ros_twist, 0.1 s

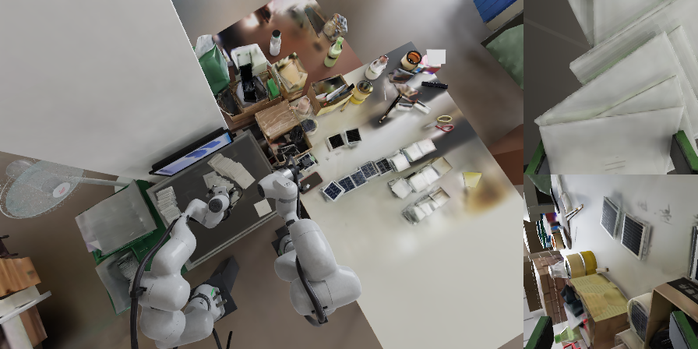R 394 -600 281, 6 -89 -45, -3 45 -89, 91. L 455 -104 6, 9 -9 -99, 46 -88 12, 89. Camera 319 -275 1364, 13 -7 -99, -49 -87 0

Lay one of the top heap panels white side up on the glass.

right_twist: {linear: {x: 0.000, y: 0.000, z: 0.000}, angular: {x: 0.00, y: 0.00, z: 0.00}}
right_gripper: {position: 0.091}
left_twist: {linear: {x: -0.014, y: 0.003, z: 0.070}, angular: {x: 0.00, y: 0.00, z: 0.00}}
left_gripper: {position: 0.083}
